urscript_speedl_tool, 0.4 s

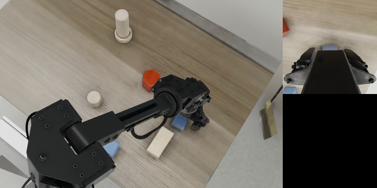R 85 722 205, 0 100 0, 89 0 -46, 55. Camera 747, 0 94 34, 100 0 0

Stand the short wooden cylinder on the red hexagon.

speedl(in_tool([-0.021, -0.067, -0.072, 0.01, -0.02, -0.04]), a=5)
rq_move(1)
